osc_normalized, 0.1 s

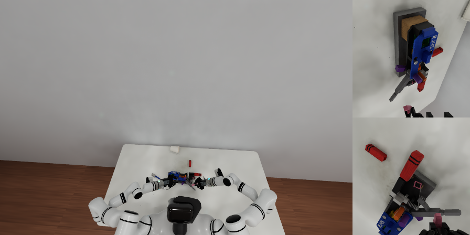R 301 -116 136, 13 57 -81, -83 -39 -41, 11. L 301 37 214, 33 -79 -52, 82 -3 57, 24. Camera -51 22 1338, 66 3 -75, 4 -100 0

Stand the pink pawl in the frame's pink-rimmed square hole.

[0.029, 0.080, 0.040, 0.064, -0.034, -0.052, 1.00, -0.011, -0.007, 0.024, -0.018, -0.043, 0.011, 0.21]
